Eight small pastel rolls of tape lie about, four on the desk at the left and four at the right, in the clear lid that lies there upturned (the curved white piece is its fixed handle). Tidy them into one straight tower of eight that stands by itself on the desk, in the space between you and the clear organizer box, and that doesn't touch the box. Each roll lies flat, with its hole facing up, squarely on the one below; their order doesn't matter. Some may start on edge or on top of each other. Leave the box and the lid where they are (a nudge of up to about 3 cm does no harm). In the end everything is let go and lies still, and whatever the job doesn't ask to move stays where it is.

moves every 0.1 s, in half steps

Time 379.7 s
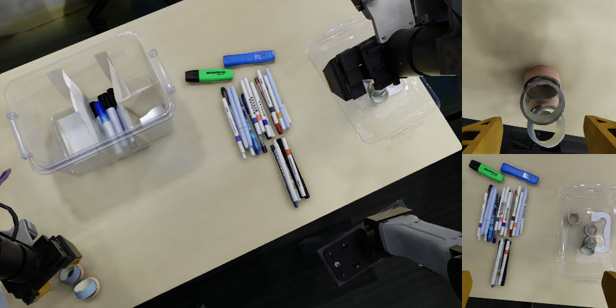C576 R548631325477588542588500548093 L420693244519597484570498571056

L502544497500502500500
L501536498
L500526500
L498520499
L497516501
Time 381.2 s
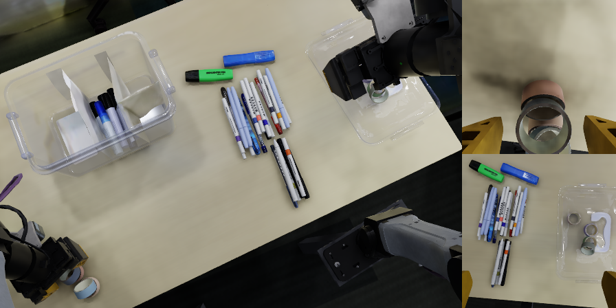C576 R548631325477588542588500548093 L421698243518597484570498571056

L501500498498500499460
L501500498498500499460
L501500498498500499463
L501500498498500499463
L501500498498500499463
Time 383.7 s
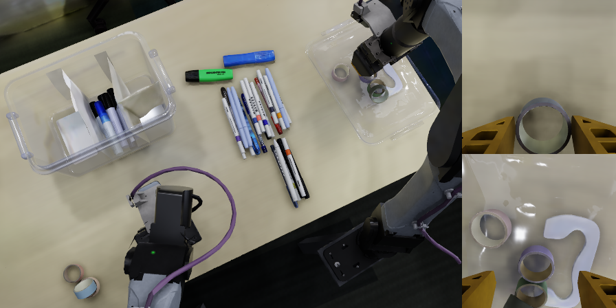C576 R576691355488598515583501555058 L467697267480594529588504548037

R508518491492498497500 L516504553523494501490
R509518489492498497500 L514498545521494501490
R507516490492498497500 L509492537519494500490
R508516491494498498500 L508488532517496499490
R507514490494498498500 L506484528517496499490
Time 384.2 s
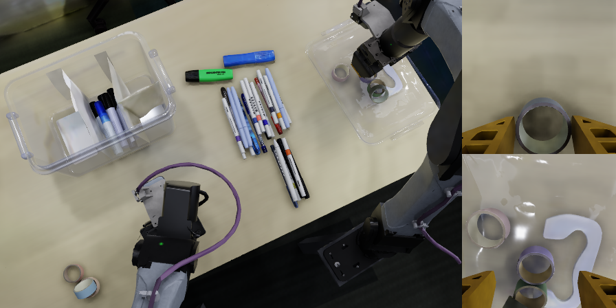C576 R576693354489598514583502555058 L468700270479593530587504548037

R505508492 L507484526517496499490
R503504492 L507484526517496499490
R500502493 L505484525517496499490
R500502496 L505486522514496500490
L504488517510498499490
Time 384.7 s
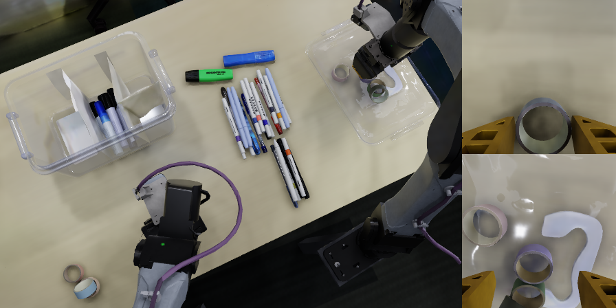C576 R577693354489599513583502556058 L469699272478591534587502550037

L502490511507498500490
L501492506
L501492503
L502494501
L500496500
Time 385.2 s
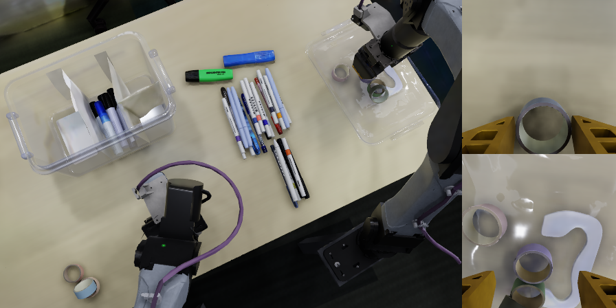C576 R577693354489599513583502556058 L469698273478590537586501550037

hold
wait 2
R500508496503500499500 L503504514501500498490
R504514493506500499500 L506508528503500499490
R505522496506500499500 L508516532
R506520506510500499500 L510522533
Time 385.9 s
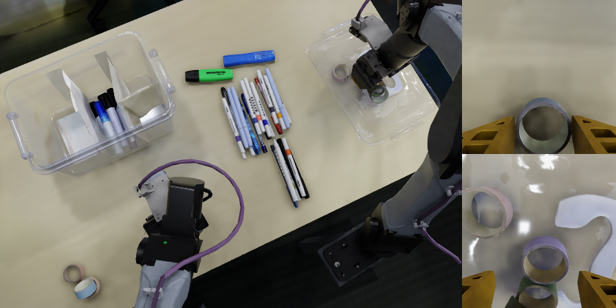C576 R577698349489599508583505555058 L470700274478590537586501550037

R504516517513500499500 L507518526
R501520513510500499500 L505514522503500499490
R500514514508498498500 L504512517
R500512514507498500500 L501516510498500499490
R500506514506498499500 L501514506
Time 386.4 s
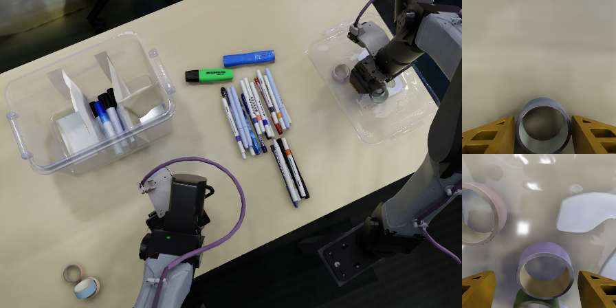C576 R577702349489599510583504556058 L470701277478590538587500550037

R501502513506500499500 L500514504
R501498513506500499500 L501512503
R501498513506500499500 L501512503
R500498512506500499500 L501512503
R500498512506500499500 L501512503
R501498510 L501510503
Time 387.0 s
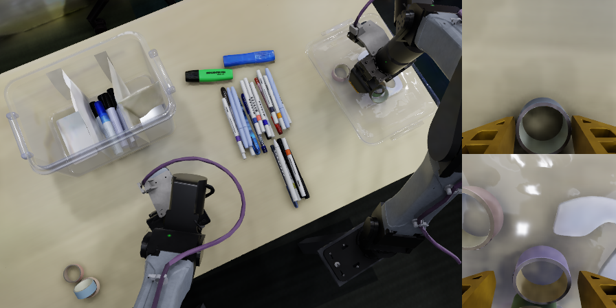C576 R577702350489599510583503556058 L470703276478590537587501550037

R500498507 L501504506
R500498504 L500502504
hold
hold
hold
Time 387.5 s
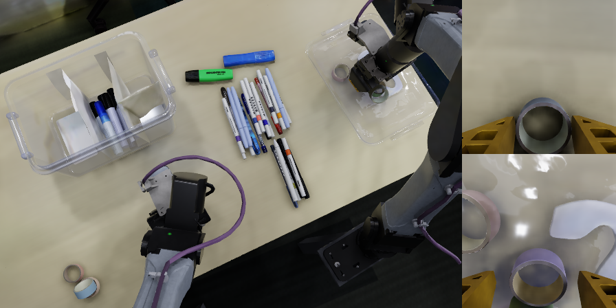C576 R578702351490599512583502556058 L470703277478590537587500550037

hold
R500498500500500500460 L501502498498500499525
R500498500500500500460 L501502498498500499525
R500498500500500500463 L501502498498502499522
R500500500500500500465
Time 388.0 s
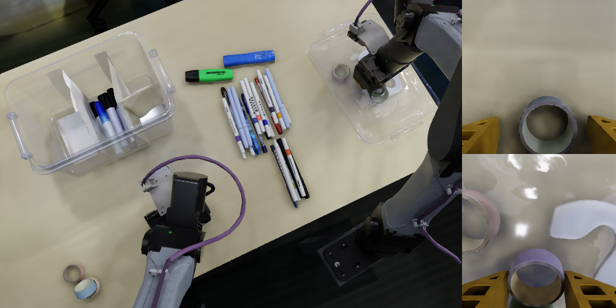C576 R578702351490599512583502556036 L470704277478591536587501550060

R500500500500500500465 L503496499
R500500500500500500465 L503496499
R498484489494500501490 L501484487494500501500
R496470476490500501490 L498472473489500502500
R497446486494502501490 L504454472486506500500
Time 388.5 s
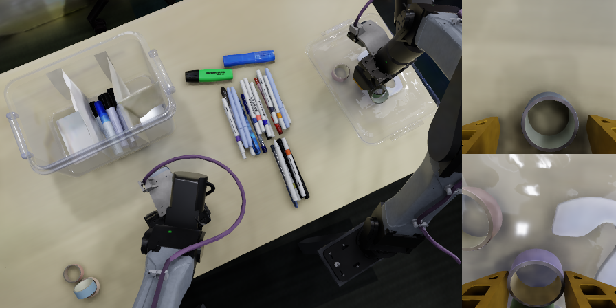C576 R577702349489599510583503556036 L470702276478591534587502550060

R500424496497504501490 L508438472485512497500
R493414503504508500490 L495440452477520492500
R486412500508512498490 L478450424466524490500
R458422473507516500490 L449456395457524486500
R429432454507518500490 L429456381451524483500
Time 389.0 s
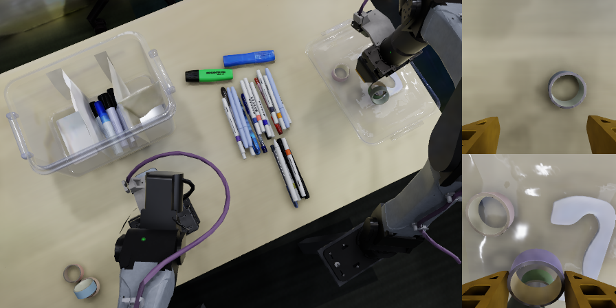C576 R577694350490599512585502553036 L467692271485595529590501544060

R396450426504516500490 L417452377450524482500
R380468401499518502490 L416450376451524480500
R376478396497520501490 L414456378452524479500
R378482402500522500490 L414462378452522479500
R381482404502524501490 L417478389455516478500
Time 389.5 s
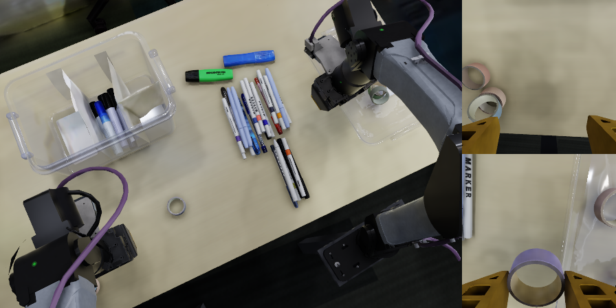C576 R552689333491599512585501552036 L443682254491599507590505544060

R383484405502526501490 L422494400458512477500
R383484408503526502490 L443510418466510478500
R383484408504524500490 L460518433473510483500
R384486406504524500490 L488524449478510486500
R386486407504524500490 L501526458482508488500
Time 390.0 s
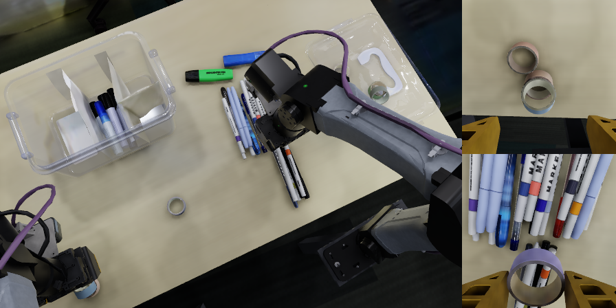C576 R522689311492599512586501551036 L428684242501600492590502544060

R389486410504522500490 L508522465485508490500
R385486416503522499490 L513524465485506490500
R382488417501520498490 L516522468487504491500
R382490417502518497490 L514518471485504493500
R387492417502516497490 L511514476487502494500
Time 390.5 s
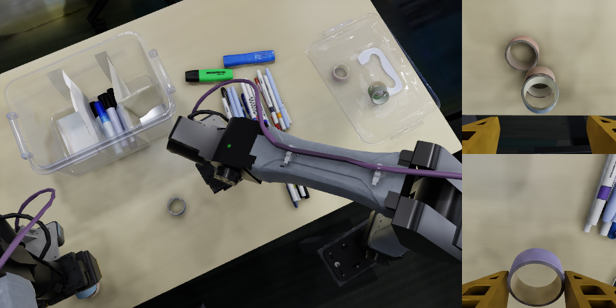C576 R498689293491599512586502550036 L428686240503599490591501542060

R387496420504512498490 L508512477489502495500
R404504435503510499490 L510512478489502495500
R419510448503508499490 L510510478489502495500
R451516469502508497490 L509510479489502495500
R470518480503508495490 L508506484492502495500
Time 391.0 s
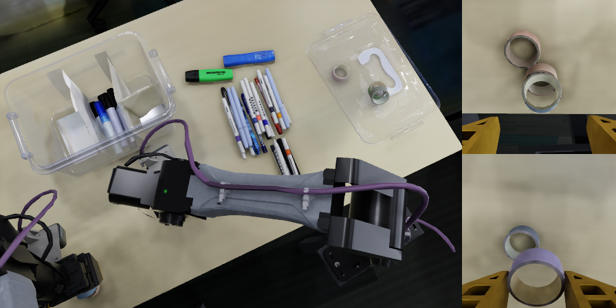C576 R476692279490599512586503551036 L429687239504599487591502542060

R488516490503508495490 L507502485495502497500
R492512495505506496490 L507500490
R494502498504504498490 L507498493
R493496500506504499490 L505496496
R493494500 L505496496
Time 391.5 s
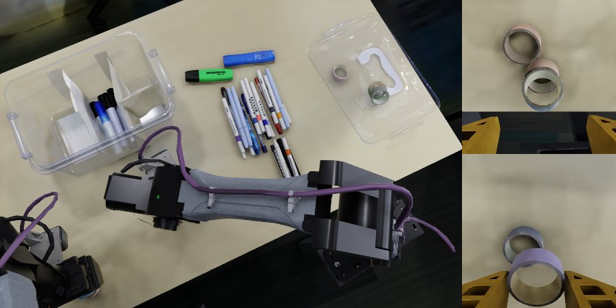C576 R476695278493599512587500550036 L429688237505599486591501541060

R493494500 L504496498
R494494501 L503496499
R494494501
R496494500
hold
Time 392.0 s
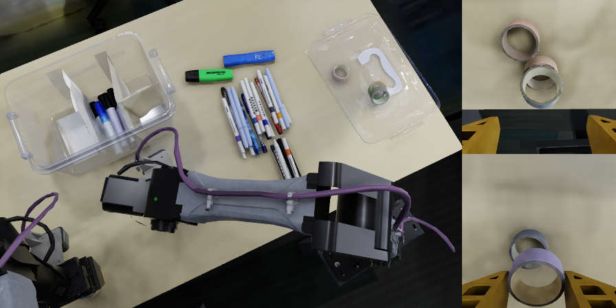C576 R474694278492599514587501549036 L429688237506599485591501541061

R504500500
R507502500
R507502500
R506500499
hold
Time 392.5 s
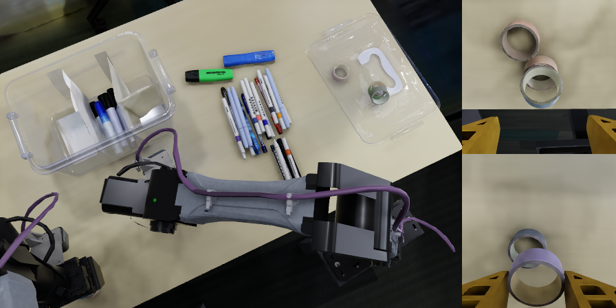C576 R475694278493599514588499548036 L429688237505599485591501541061

hold
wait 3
R489508498499500502490 L492512509505498503500
R479514496500500504490 L482524517508498505500
R477522495 L483540515508498505500
R475526494 L484556514507498504500
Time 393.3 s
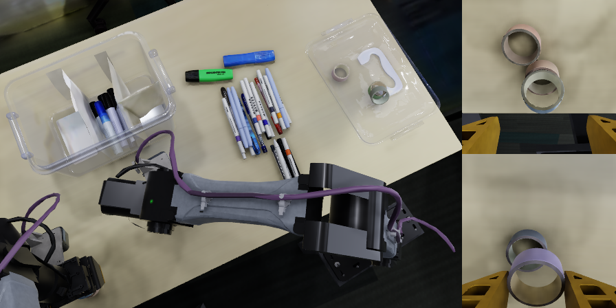C576 R475696277495599514588498548036 L429689237504599486591502541061

R476524496500500507490 L490562508503498502500
R479522499500500507490 L492562505500498500500
R483518501500500507490 L492554505
R487516499500500507490 L492544505501498498500
R488514500 L491532506
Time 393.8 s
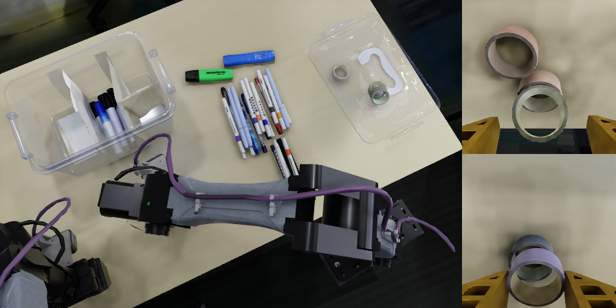C576 R473699277495599514588498548036 L430696236505599485591501541061

R491512499 L491526506
R494514498 L493524507
R496514500 L494522506
R496514500 L495522504
R497510498 L495522504
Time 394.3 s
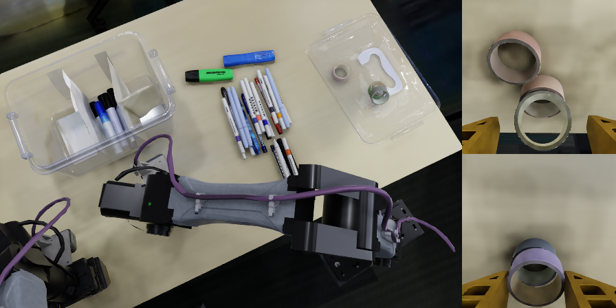C576 R473700277493599514588499548036 L429698237505599486591501542061

R497506498 L495518504
R498504499 L495510504
L498504503
hold
hold
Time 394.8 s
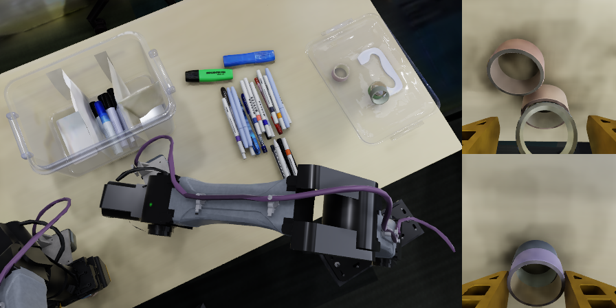C576 R473701277493599514588499548036 L429699237505599486591502542061

hold
hold
R501500498498500499527 L502498501498500499460
R501500498498500499527 L502498501498500499460
R501500498498500499523 L502498501500500500460
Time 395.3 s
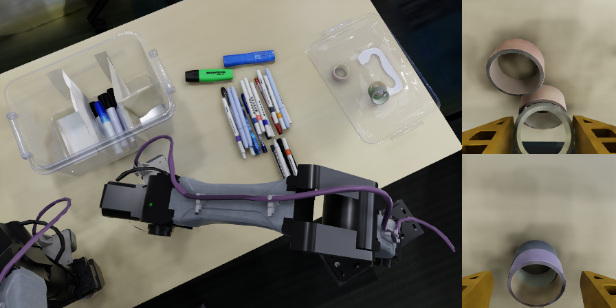C576 R473701277493599514588499548061 L429700237505599486591502542038

L502498501500500500462
L502498501500500500462
L502498501500500500462
R509484497499500494500 L510480492496500495490
R519468496498500489500 L519462481491500492490
R507446497499494494500 L504442493496494500490
R489426498501488503500 L483428508502490511490
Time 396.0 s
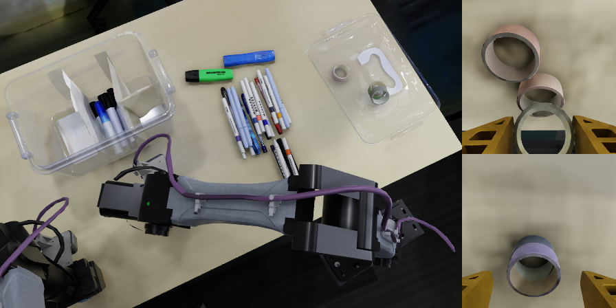C576 R473698277494599514588498548062 L429697236507598484591500542038

R514426504500476504500 L476428534509488530490
R547430509500466504500 L480434549513488542490
R597430515499454502500 L501442572521492552490
R630428524497448501500 L507446593529492562490
R644430536498442503500 L517450606543492563490
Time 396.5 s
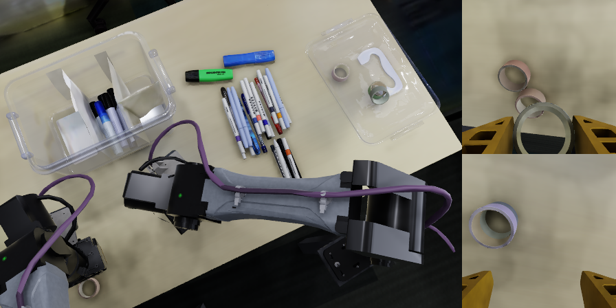C576 R487690279493599512577498564062 L432687249485599495590516541038

R645438537498436503500 L526456607549490560490
R644452538498430503500 L533458607558486554490
R643460540498426503500 L538454610568484549490
R642470549496424502500 L548450607579484539490
R640476552496424502500 L556446605586484532490
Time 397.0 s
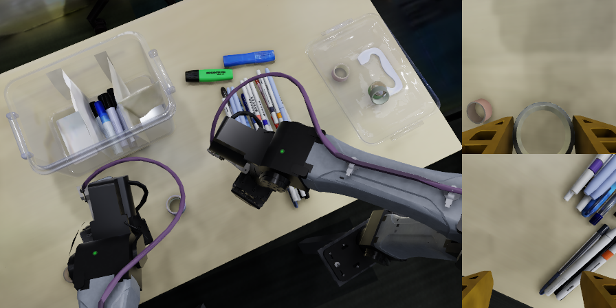C576 R516684292488599509553499585062 L446684266463590524587525543038

R638480556498424503500 L564448596590484520490
R634484554498422503500 L570450591592484512490
R633484552500424504500 L572462573586486503490
R630484553500424504500 L574466562582490498490
R626486555501430506500 L563476550570492495490
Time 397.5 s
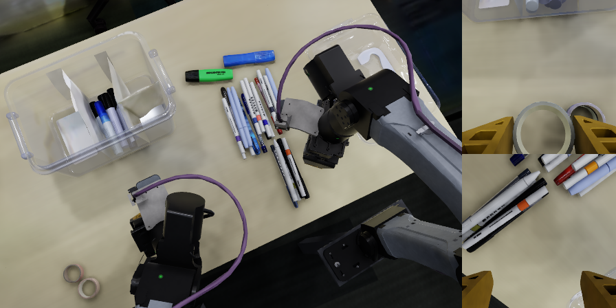C576 R544683309487599505528499596062 L464687274461574554588513546038

R620486561501436506500 L553480544559492493490
R594488575500440507500 L531484537547490494490
R573490593500442507500 L517492532537490495490
R539498606499440509500 L503498525527488498490
R516506612496442509500 L499498521522490500490
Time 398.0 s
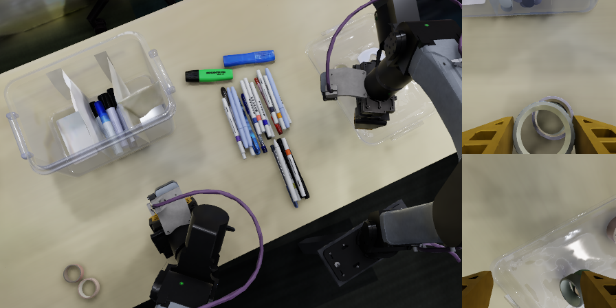C576 R563685329487599499502501600062 L470692276463569563589505546038

R495512618499446509500 L498484522521490501490
R488514621501452510500 L498476522522492500490
R488516599502464508500 L499472521522492500490
R491516580502472508500 L499474521521492501490
R495518537499482509500 L498474518519492500490
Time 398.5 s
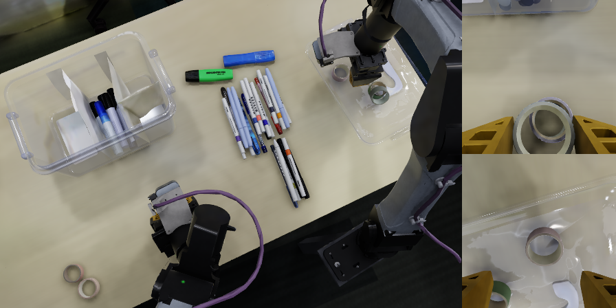C576 R562693352487599497481501598062 L470692277463568563588505547038

R496516517499486509500 L498476518519492500490
R499512502497492508500 L497478515516492501490
R500508500499494509500 L498484511512494500490
R500504500499496509500 L498490506507496500490
R498500499500496507500 L498494503
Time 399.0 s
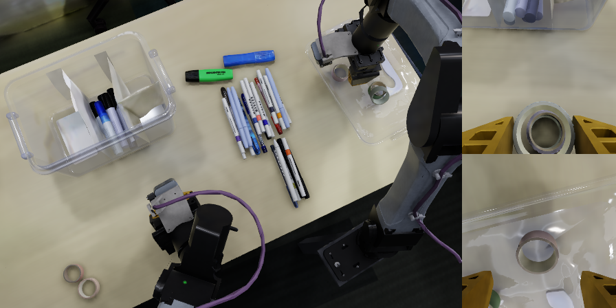C576 R562695353487599495478502597062 L470689279460563567586502550038

R497500498499496509500
R498500496499496509500
R498500496499496509500
R498500496499496509500
R498500496498496506500
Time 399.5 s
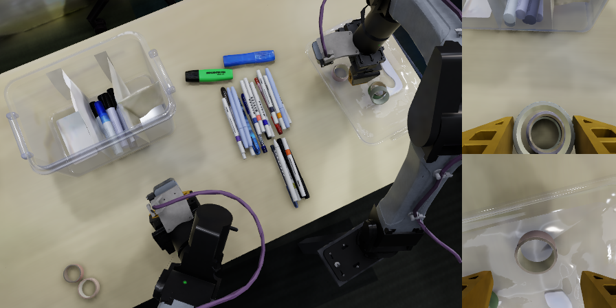C576 R562695354485599495477501597062 L470689279460562567586501550038

R498500496
R498500496
R498500496
R500500496
R500500496
